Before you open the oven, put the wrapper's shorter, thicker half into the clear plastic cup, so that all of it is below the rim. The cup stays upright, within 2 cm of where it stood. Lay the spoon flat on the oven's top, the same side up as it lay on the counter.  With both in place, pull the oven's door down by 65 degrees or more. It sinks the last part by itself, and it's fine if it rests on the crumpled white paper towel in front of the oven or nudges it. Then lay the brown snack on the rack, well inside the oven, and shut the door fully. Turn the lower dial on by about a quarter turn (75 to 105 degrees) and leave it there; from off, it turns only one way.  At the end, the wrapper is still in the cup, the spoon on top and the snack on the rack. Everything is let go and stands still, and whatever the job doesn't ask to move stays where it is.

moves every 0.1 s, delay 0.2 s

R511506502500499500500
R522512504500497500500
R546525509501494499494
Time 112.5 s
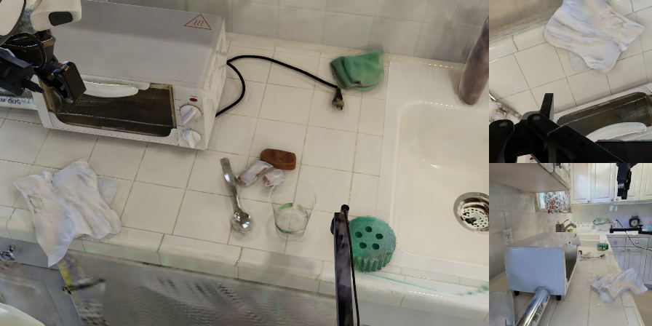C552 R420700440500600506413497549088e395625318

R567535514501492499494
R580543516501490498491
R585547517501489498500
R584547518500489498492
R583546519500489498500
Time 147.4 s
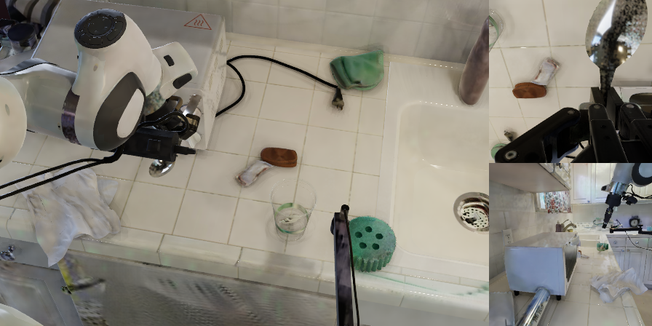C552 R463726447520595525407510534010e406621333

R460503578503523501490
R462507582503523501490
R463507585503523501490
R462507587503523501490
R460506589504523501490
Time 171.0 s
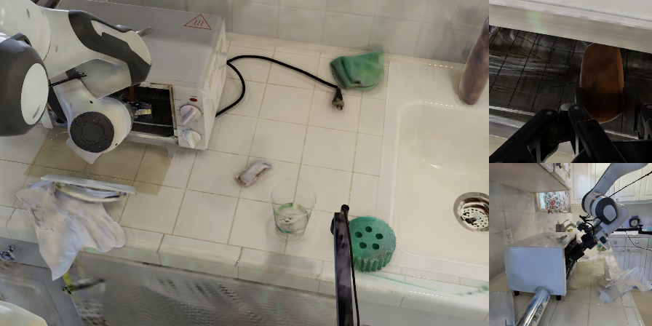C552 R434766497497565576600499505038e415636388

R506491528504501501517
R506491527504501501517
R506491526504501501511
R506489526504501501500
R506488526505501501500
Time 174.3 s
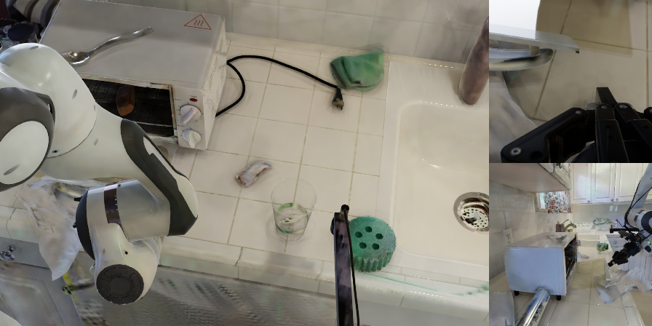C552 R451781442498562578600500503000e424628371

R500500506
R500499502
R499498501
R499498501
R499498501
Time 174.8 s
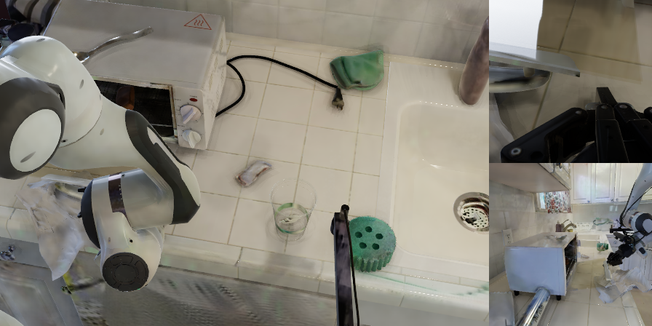C552 R451782446497562579600500503000e425630375

R499498501
R499498501
R499498501
R499498501
R499498501
R499498501
R499498501
R499498500
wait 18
R500491501
R500482502
R500471504
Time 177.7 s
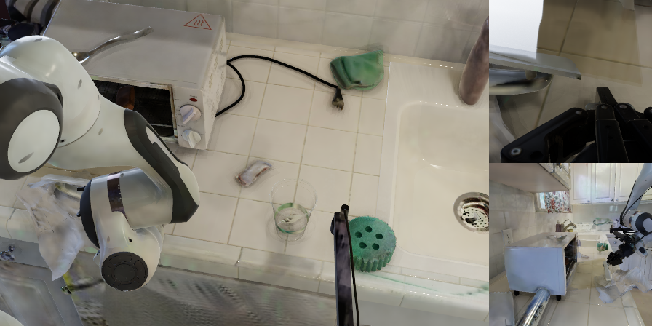C552 R451781446498562578600500503000e424629373

R500463506
R500456509
R501450515
R503443526503498500500
R504438534503498500500
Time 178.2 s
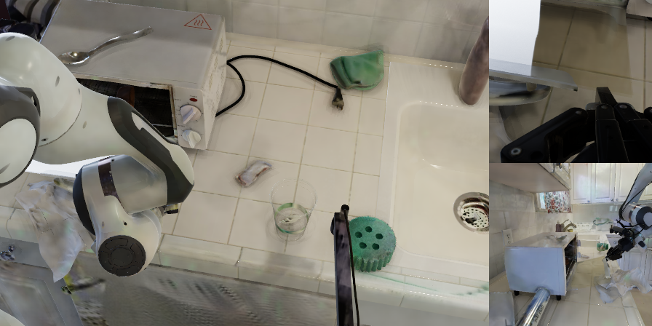C552 R451772448498564577600500502000e419626366

R506439545503498499500
R508442553503499499500
R509452559
R510461563
R510473560
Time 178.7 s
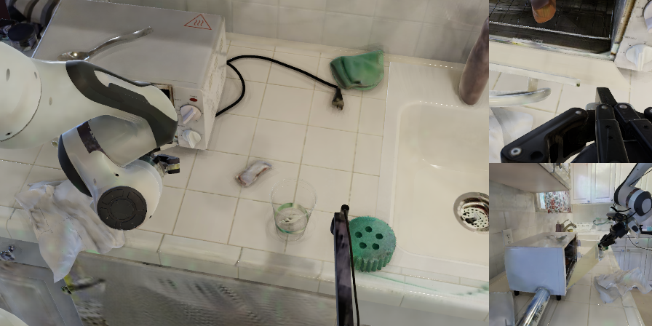C552 R453752460498563578600500502000e412622357

R511484557
R510495547
R510503539
R509508531
R508509527
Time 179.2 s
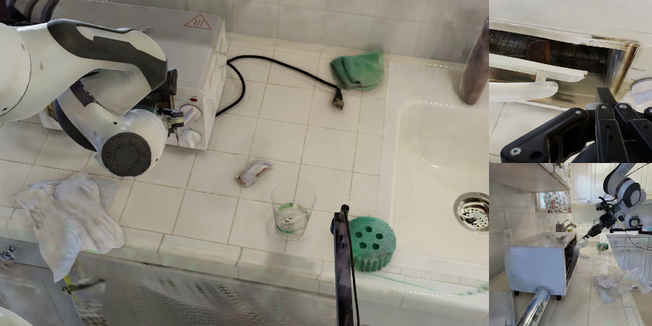C552 R455743475499561579600499502000e412623359

R507510524
R507510523
R507511523
R507511522
R506511519
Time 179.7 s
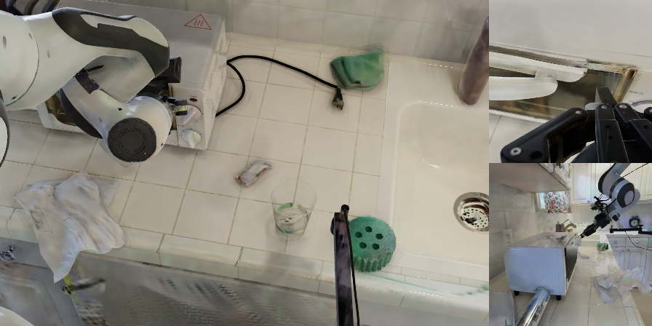C552 R456742480498561580600500502000e413624363

R505511515
R504515501
R504517490
R505527466501499499500
R507535444503500497500
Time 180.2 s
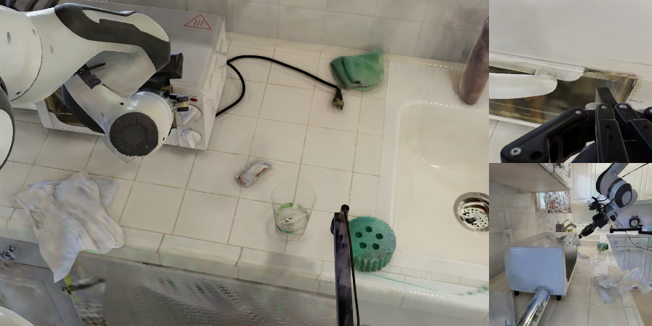C552 R456743482499561579600500502000e414624365

R512541448511502492517
R515532462514503490517
R523537474520507484514
R531543490524509479518
R537553499527511475513
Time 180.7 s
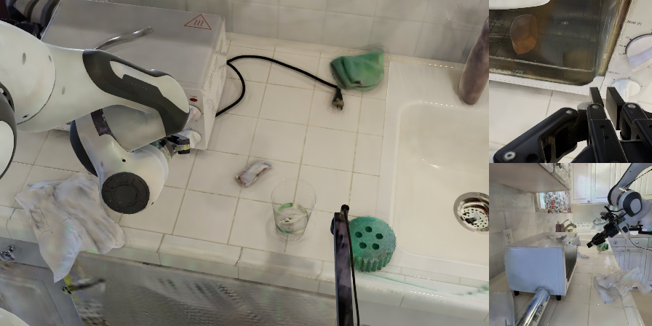C552 R458755466506554584600493497018e417626366

R535549507518509480511
R530541513509506487500
R522526514503503492500
R518511514502501494500
R514504510502500495500
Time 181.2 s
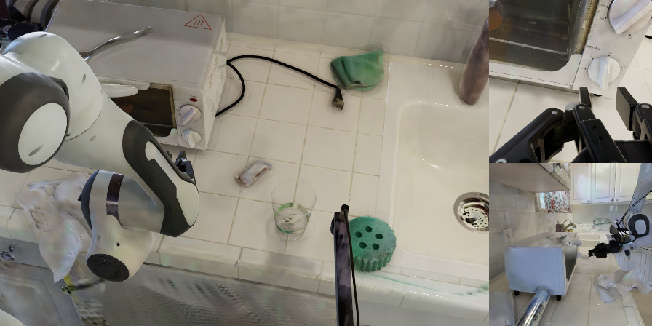C552 R465768466523532592596478484030e425632378

R511503506502500496500
R510505504501500496500
R509506503501500496500
R509506503501500496500
R509506503501501496500
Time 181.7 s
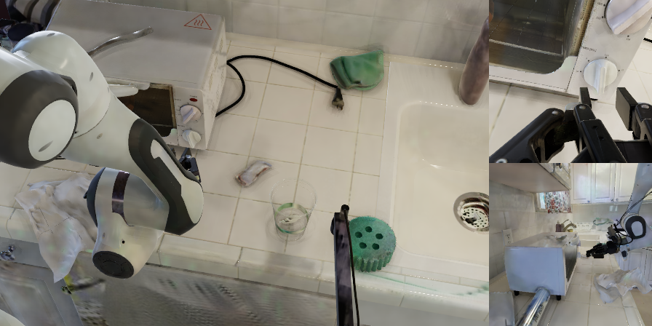C552 R466768468523531592596477484030e427634380

R509506503501501496500
R509506503501501496500
R508506503501500497500
R508506503501500497500
R508506502501500497500
R507506502
R507505502
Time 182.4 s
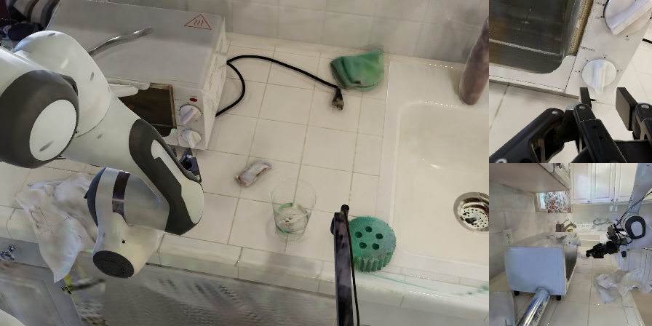C552 R466768469523531592596476484030e427634381

R507505501
R507505501
R507505501
R507505501
R507504501
R507505501
R507504500
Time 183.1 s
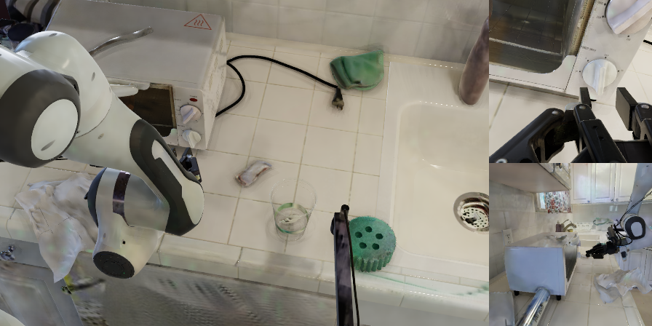C552 R467768469523531592595475484030e427634381

R506502500
R505501500
R505500500
R504500500
R507502507
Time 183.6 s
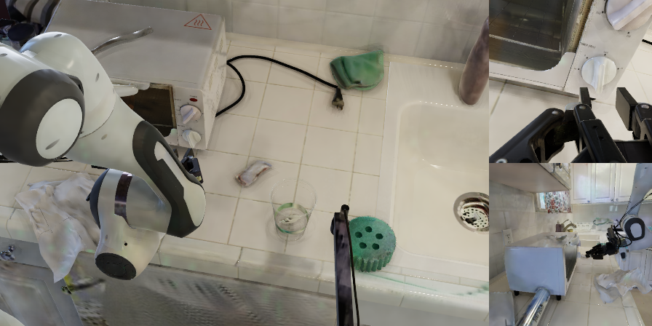C552 R467769469524530592595474484030e428635382

R510504515
R511506521
R510509525
R507510523
R504510521
R501509515
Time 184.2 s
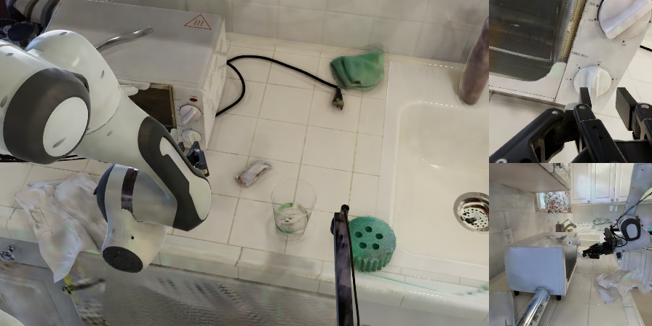C552 R470769474524528593595474483030e429637385

R500508509
R499506505497500501470
R499505502497500501470
R499504502497500501473
R501503501498501501483
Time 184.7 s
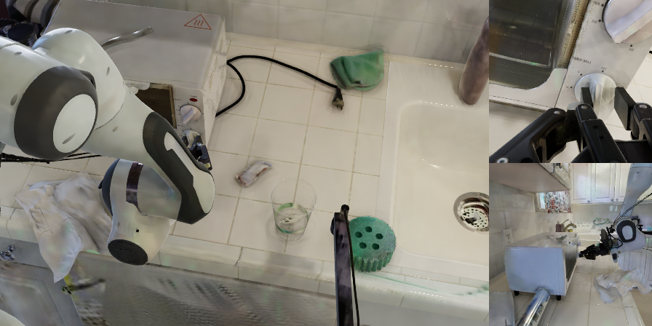C552 R471770478524528593595473483023e430639387

R504502500498501501490
R504503500498501501490
R504502500498501501490
R504502500
R504502500
R504502500
R504503500
R504503501499501509490
R504503501501501518490
R504503502503501533490
R503503503505500543490
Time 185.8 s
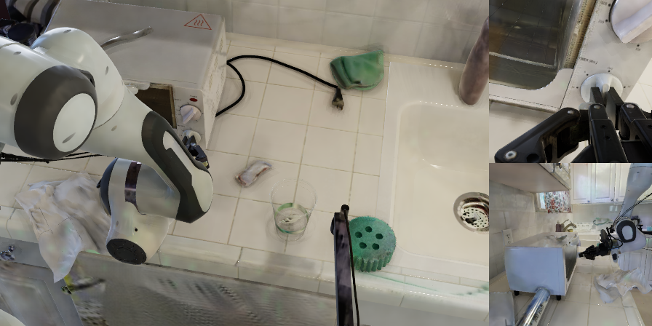C552 R470771479523528593596477483010e430639387

R503502503506500550490e527505490
R503502503506499552490e530508491
R502502503507499553490
R502502503508499554490
R502502504509500555490
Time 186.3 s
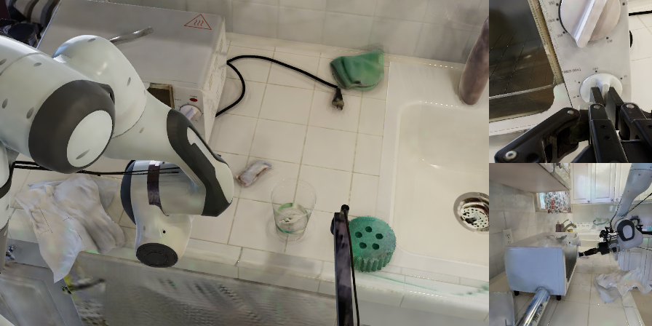C552 R470771479507529596594530484010e437641385

R502501504509500555490
R502501504509500554490
R502501504509499553490
R502501504507499543490
R502501504506499533490
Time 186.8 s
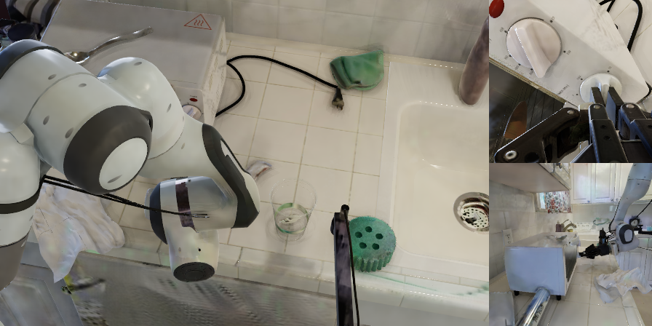C552 R470771479492517598555583490010e447646384

R502501504503499521490
R502501504502499512490
R502501504501498506516
R502501504500498504516
R502501504500498503516
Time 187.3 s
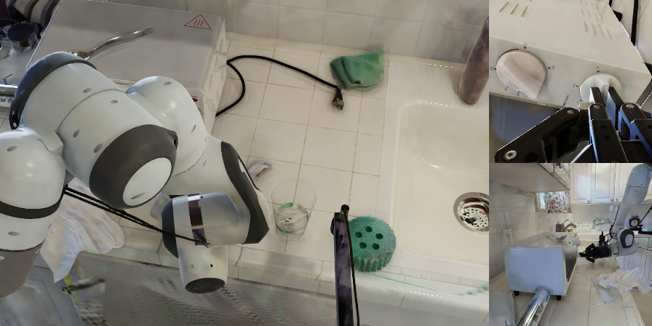C552 R470771479488508599525597495010e453651384

R500501503500498503508
R500500502
R500500502
R500500502
R500500502
R500500502
R500500502
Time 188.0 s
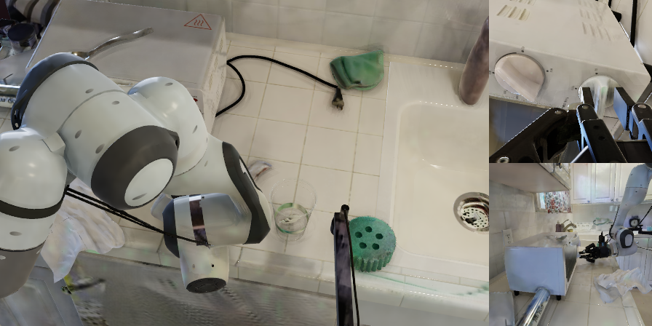C552 R470771479488508599523597495026e454652384

R500500502
R499499494
R497498486
R495493476499500496506
R492488467499501493506
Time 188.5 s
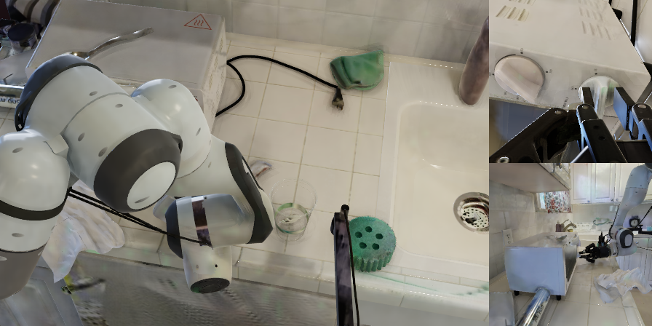C552 R470771479486507599522597496026e454652383

R490478467498501484520
R489468470496501477515
R488461475495500471529
R488459477493501469519
R489464480493501472523
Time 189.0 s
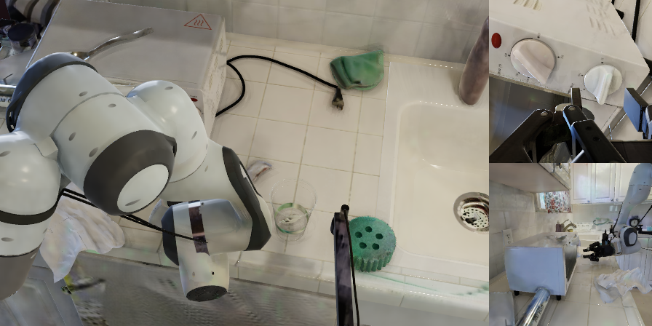C552 R469767473487510599537593495048e451646379

R489470481494502477516
R491480483495502484507
R494489485496503490500
R496496486497503494500
R497499488498503495500
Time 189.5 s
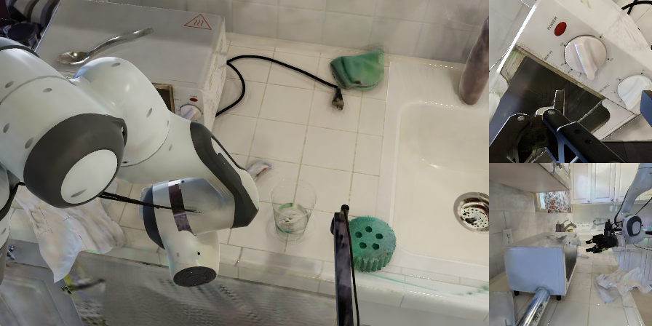C552 R467757470489517598558581493070e441636373

R498500489498503496500
R498499490498503496500
R498499490498503497500
R498499490498503497500
R498498491498503497500
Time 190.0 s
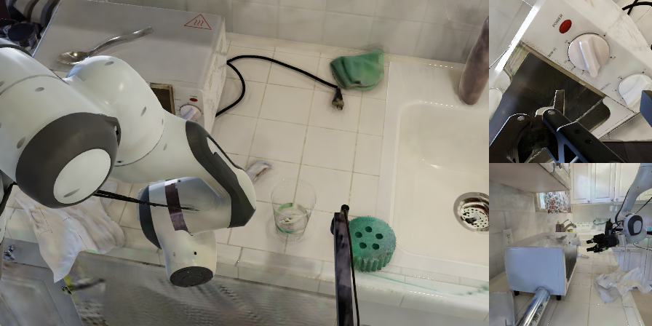C552 R467757470490517598559581492070e440635373

R499498491498503497500
R499498491498503497500
R498498491498503497500
R498498491498503497500
R498498491498503497500
R498498491498503497500
R498498491498503497500
R498498491498502497500
R498497493
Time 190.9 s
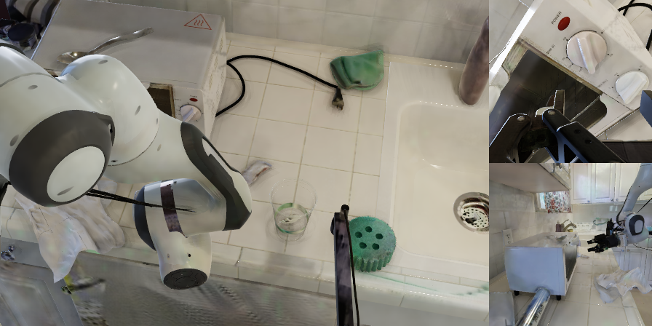C552 R466757468492519598560580490070e438634372

done
